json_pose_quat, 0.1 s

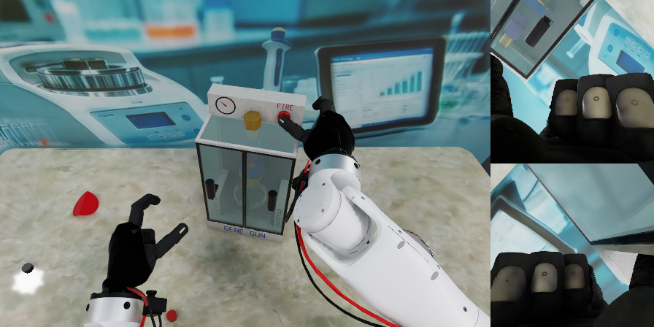R 584 -138 312, 80 54 -25, -56 83 -1, 71, tips -58 -84 212, -58 -176 211, -15 -109 143, -2 -110 132, 8 -111 124. L 406 130 218, 70 -72 0, 72 70 0, 68, tips -46 88 211, -47 176 211, -10 112 139, 3 112 130, 13 114 120. Camera 74 -14 715, 70 0 -72, -1 -100 0
{"right": {"position": [0.584, -0.138, 0.312], "rotation": [0.587, -0.235, 0.754, 0.178], "gripper": 0.071, "thumb": [-0.058, -0.084, 0.212], "index": [-0.058, -0.176, 0.211], "middle": [-0.015, -0.109, 0.143], "ring": [-0.002, -0.110, 0.132], "little": [0.008, -0.111, 0.124]}, "left": {"position": [0.406, 0.130, 0.218], "rotation": [0.651, 0.276, 0.652, -0.275], "gripper": 0.068, "thumb": [-0.046, 0.088, 0.211], "index": [-0.047, 0.176, 0.211], "middle": [-0.010, 0.112, 0.139], "ring": [0.003, 0.112, 0.130], "little": [0.013, 0.114, 0.120]}}

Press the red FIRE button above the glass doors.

{"right": {"position": [0.584, -0.138, 0.313], "gripper": 0.074}, "left": {"rotation": [0.652, 0.276, 0.651, -0.275], "gripper": 0.070, "index": [-0.046, 0.176, 0.211]}}
